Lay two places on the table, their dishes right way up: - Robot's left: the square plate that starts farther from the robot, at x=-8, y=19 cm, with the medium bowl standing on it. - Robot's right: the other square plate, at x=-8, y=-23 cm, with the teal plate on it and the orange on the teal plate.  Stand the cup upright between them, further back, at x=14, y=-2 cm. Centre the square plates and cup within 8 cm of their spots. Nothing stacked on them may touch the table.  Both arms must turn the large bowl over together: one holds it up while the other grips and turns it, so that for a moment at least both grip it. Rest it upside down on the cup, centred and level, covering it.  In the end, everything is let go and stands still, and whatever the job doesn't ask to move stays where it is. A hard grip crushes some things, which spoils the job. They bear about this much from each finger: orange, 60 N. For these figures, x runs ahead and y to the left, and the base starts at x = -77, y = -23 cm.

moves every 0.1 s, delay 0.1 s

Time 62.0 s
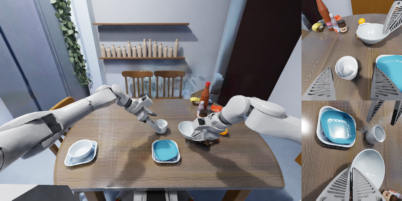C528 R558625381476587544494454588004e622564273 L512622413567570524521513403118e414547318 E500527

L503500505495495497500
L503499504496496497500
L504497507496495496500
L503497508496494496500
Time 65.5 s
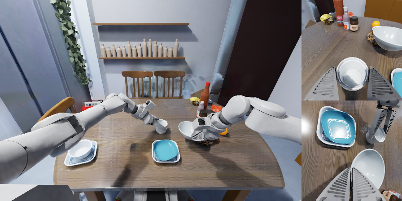C528 R558625381476587544494454588004e622564273 L519633420569567527537499407096e427551322 E500527

L500482500
L500478501
L500479501
L500482501
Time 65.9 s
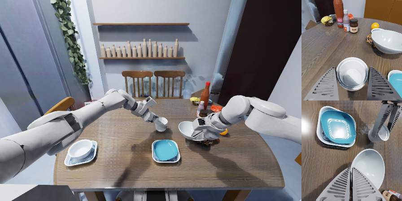C528 R558625381476587544494454588004e622564273 L519627420569568527537500407096e425549322 E500527

L501488501
L501494500
L501497500
L501497500
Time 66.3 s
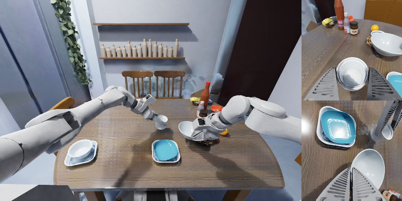C528 R558625381476587544494454588004e622564273 L519624420569568527537500407096e424548323 E500527

L501498500
L501498500
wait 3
L496499500
L491499500500499500490
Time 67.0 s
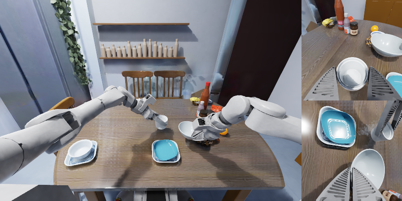C528 R558625381476587544494454588004e622564273 L519624420569567527537499407096e423549322 E500527

L482500501500497500490
L475503500500495500490
L467505500500494500490
L463507499500494500490
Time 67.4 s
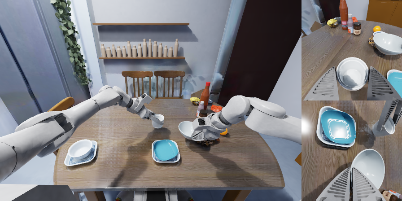C528 R558625381476587544494454588004e622564273 L510622421568566531542500409096e418550319 E500527

L461507500500493501490
L461507500499493501490
L461506499499494501490
L461506500500493501490
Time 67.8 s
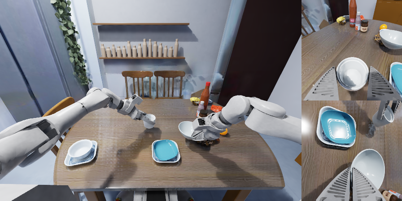C528 R558625381476587544494454588004e622564273 L495623422565567537550500413096e409551313 E500527

L462507500500493500490
L463510498499495500490
L466509499499495501490
L478505500500497500490
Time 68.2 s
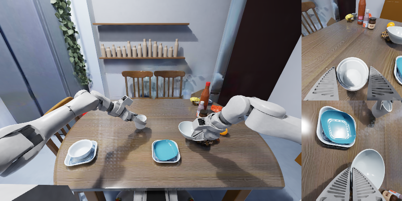C528 R558625381476587544494454588004e622564273 L480625423561567543557499418096e403552307 E500527

L484509499
L486511499500499500490
L486511500
L489509500
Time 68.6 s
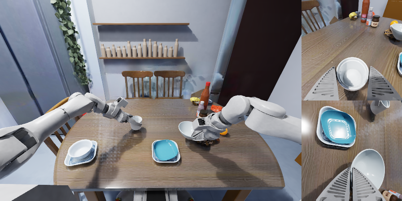C528 R558625381476587544494454588004e622564273 L474628423561567544559499419096e402552305 E500527

L493506500
L496507499
L496508499e501506497
L495510499
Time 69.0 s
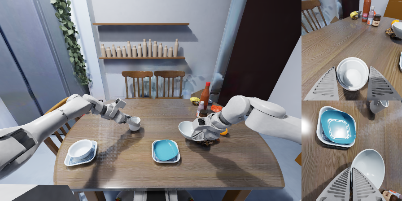C528 R558625381476587544494454588004e622564273 L472630423560567544559499419096e401553305 E500527

L498510499
L497509499
L498506499
L499506499
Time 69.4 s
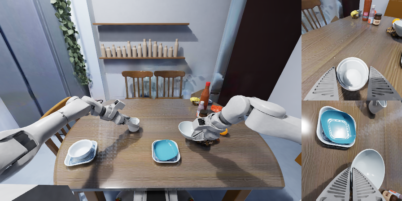C528 R558625381476587544494454588004e622564273 L471631423561566544559499420096e402554305 E500527

L500507499
L500506498
L500505498
L500504498
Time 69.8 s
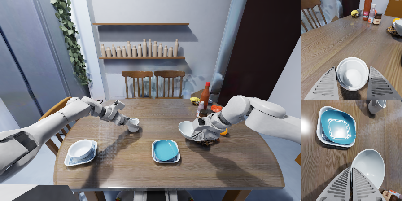C528 R558625381476587544494454588004e622564273 L471632423561566544559499420096e402554305 E500527

L500503499
L500503499
L500503499
L500502499
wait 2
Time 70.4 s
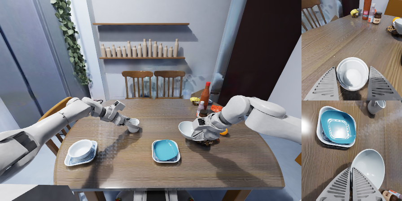C528 R558625381476587544494454588004e622564273 L471633423561567544559499419096e402554305 E500527

hold
R500498500500501502504 L500500500500499500525
R499496499499501504500 L500500500500499500525
R499494499498501507500 L496494498500500500523
R498492499498501510500 L494487497500500500506
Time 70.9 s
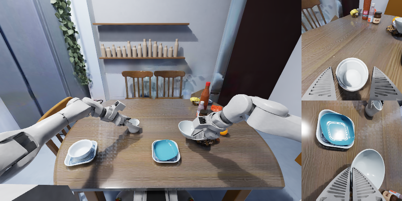C528 R557623381472586543498454589004e623563272 L470632422560567544559500419118e401554304 E500527

R498490498497502512500 L496478493498499498488
R498491496496502514500 L498473490496498495494
R497489497496502515500 L504474487493497492488
R496491496496501516500 L509477486491496490488
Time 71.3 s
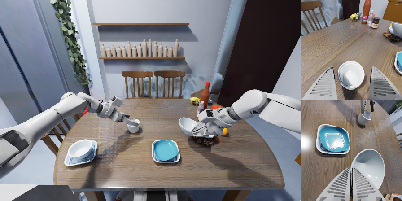C528 R556616381457580541509458590004e623564269 L470622419564565542560492421106e399552302 E500527

R495489496496501516500 L517483485489496487488
R496489496496502516500 L523489485487495485488
R496488497496502516500 L526493485486495485488
R495488496496501516500 L525495486486495485488
